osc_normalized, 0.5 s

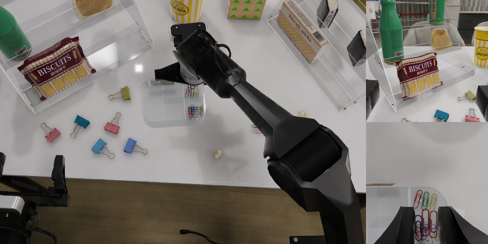R 409 -2 81, 27 1 -96, 12 -99 2, 19. L 180 289 178, 100 -1 -3, -1 -100 -6, 90. Camera 7 6 850, 36 1 -93, 4 -100 0

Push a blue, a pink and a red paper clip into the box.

[-0.002, 0.001, -0.045, -0.002, 0.021, -0.007, 0.63, 0.000, 0.000, 0.000, 0.000, 0.000, 0.000, -1.00]
